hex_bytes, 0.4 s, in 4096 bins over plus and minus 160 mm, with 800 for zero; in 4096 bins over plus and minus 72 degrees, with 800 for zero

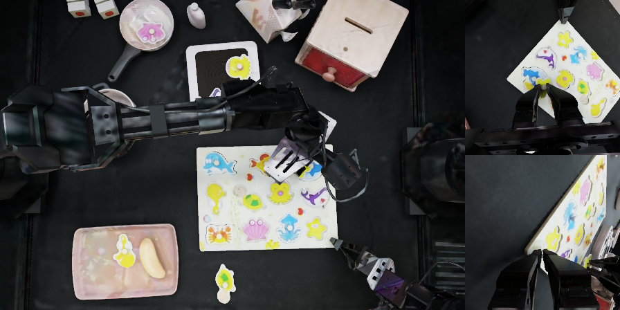R 230 653 -142, -63 67 39, -57 -74 37, 0. L 155 625 18, 28 88 -39, -70 -9 -71, 10. Camera 677, 2 100 7, 100 -2 0

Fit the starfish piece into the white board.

800800800800800800FFFAF5A649D98737CB6D1FFF
